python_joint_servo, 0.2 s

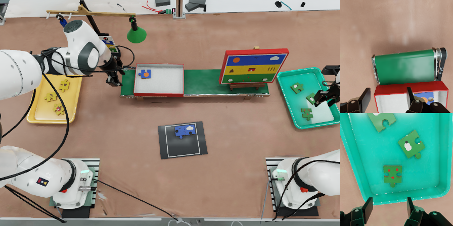R joints 21 -18 -46 -155 -22 128 -5, 304 -670 130, -22 1 -98, -2 -100 0, 60. L joints -22 -1 -2 -138 -20 139 -92, 438 289 174, -4 -20 -98, 99 -13 -1, 62. Camera -39 29 1042, 32 3 -95, -1 -100 -3
right.servo_j([0.363, -0.307, -0.797, -2.705, -0.388, 2.242, -0.079])
right.gripper.move(0.060)
left.servo_j([-0.390, -0.021, -0.028, -2.414, -0.350, 2.425, -1.597])
left.gripper.move(0.062)

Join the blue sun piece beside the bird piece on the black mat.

right.servo_j([0.364, -0.312, -0.799, -2.708, -0.383, 2.245, -0.082])
right.gripper.move(0.061)
left.servo_j([-0.423, 0.042, -0.056, -2.344, -0.337, 2.462, -1.759])
left.gripper.move(0.061)
